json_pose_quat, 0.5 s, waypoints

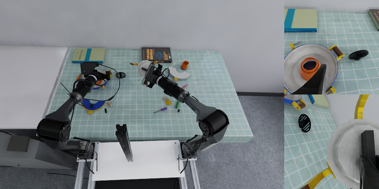R 393 -62 274, 82 46 -36, 54 -40 74, 10. L 413 233 238, 83 -11 -55, -9 -99 6, 98. Camera -194 -8 968, 52 -2 -85, -1 -100 2
{"right": {"position": [0.393, -0.062, 0.274], "rotation": [0.112, 0.625, 0.536, 0.557], "gripper": 0.010}, "left": {"position": [0.413, 0.233, 0.238], "rotation": [0.048, 0.881, -0.025, 0.471], "gripper": 0.098}}

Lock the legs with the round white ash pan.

{"right": {"position": [0.375, -0.063, 0.288], "rotation": [0.127, 0.547, 0.582, 0.588], "gripper": 0.000}, "left": {"position": [0.410, 0.223, 0.236], "rotation": [0.095, 0.901, 0.039, 0.421]}}
